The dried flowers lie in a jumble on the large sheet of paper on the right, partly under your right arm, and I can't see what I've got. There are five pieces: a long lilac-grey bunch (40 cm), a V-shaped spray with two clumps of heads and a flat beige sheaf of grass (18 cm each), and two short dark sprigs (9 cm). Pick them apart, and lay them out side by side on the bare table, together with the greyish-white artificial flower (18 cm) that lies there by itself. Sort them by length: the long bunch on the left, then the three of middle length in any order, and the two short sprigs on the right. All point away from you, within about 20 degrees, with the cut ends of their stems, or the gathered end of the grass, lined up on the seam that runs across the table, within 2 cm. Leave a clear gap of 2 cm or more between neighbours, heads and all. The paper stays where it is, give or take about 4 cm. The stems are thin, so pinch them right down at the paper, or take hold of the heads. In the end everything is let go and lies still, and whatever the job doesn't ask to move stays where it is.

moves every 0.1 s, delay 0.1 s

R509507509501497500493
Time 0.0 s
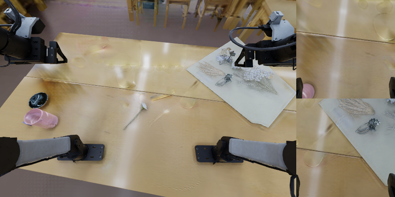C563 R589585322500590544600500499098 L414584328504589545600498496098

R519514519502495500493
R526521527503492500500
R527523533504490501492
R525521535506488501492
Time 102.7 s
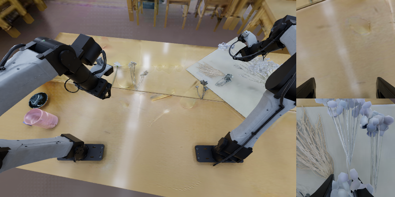C563 R619629373480585548587492549020 L450618313508599515589500455069

R477504495500515499490
R477499497501516498490
R477499496501517498490
R470502490500519498490
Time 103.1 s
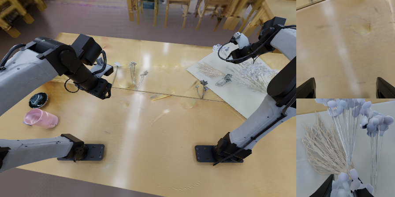C563 R608628369486586549592493539020 L450618313508599515589500455069

R476502494500515498490
R476502494501517498490
R477503494501518498490
R472507488499520499490
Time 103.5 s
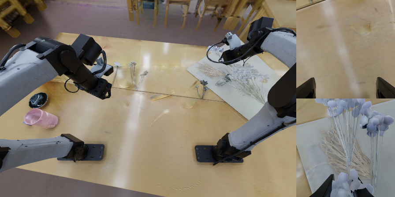C563 R597627365492586550596493528020 L450618313508599515589500455069

R476504493500517499490
R477503494501518499490
R477505492501519498490
R471507488500520498490
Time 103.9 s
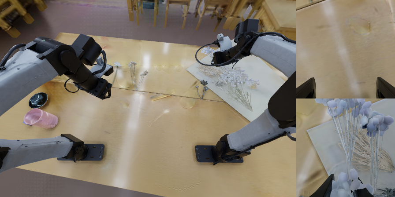C563 R587626362496587550598494519020 L450618313508599515589500455069

R477506491500517498490
R479505492501518499490
R479506490501520498490
R473507486500521498490
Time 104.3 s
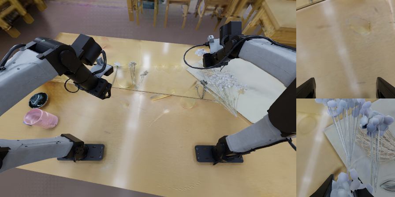C563 R575626358502587549600494506020 L450618313508599515589500455069

R477506489500518498490
R479507487500519498490
R480507486500521498490
R475507483500522497490
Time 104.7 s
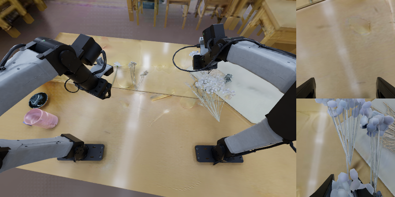C563 R563626355507587548600495494020 L450618313508599515589500455069

R479507486500518497490
R481507488500519497490
R481507490501522497490
R474508490501523497490
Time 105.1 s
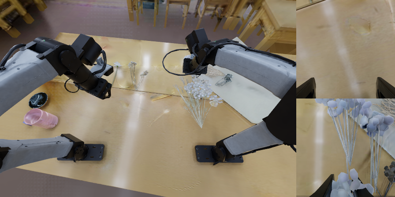C563 R552626349512588546598496482020 L450618313508599515589500455069

R478511492500519496490
R480517491500519496490
R481519490500520495490
R475520489501520495490
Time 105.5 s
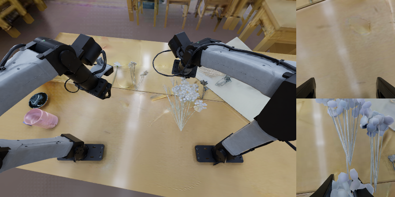C563 R541628345517589543595497469020 L450618313508599515589500455069

R479517492501516495490
R481520491501516495490
R483523492502517494490
R477528491502518494490
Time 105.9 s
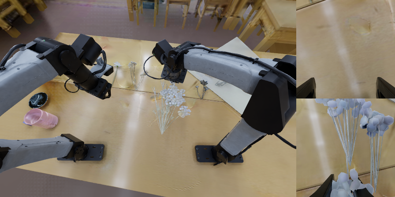C563 R531631342521589540591497458020 L450618313508599515589500455069

R481526492502514494490
R483527491502515494490
R484528493503517494490
R481531493503518494490
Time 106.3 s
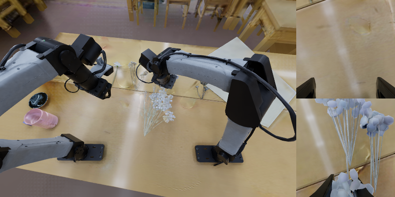C563 R521638338525590537585498448020 L450618313508599515589500455069

R485530492502514493490
R495532494502510492490
R503530498503508493490
R505530501503505493490
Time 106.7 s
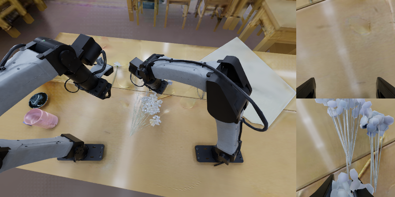C563 R515644336528590534581497441020 L450618313508599515589500455069

R505531501503503493490
R506532499502502492490
R507528499502502491490
R508526499502501491490
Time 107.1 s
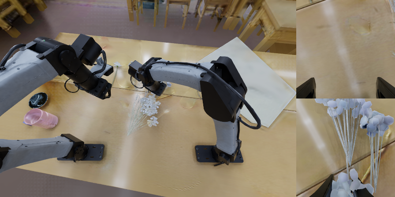C563 R513648336528590534579499439020 L450618313508599515589500455069

R509524500502501491490
R510525500502501491490
R511527500501501491490
R512528499501501491490
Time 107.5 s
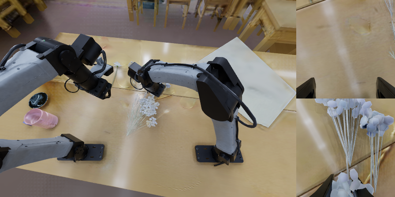C563 R513651336528590534579499438020 L450618313508599515589500455069

R512526499501501491490
R512522499501501491490
R511519499502501491490
R512518499501501491490
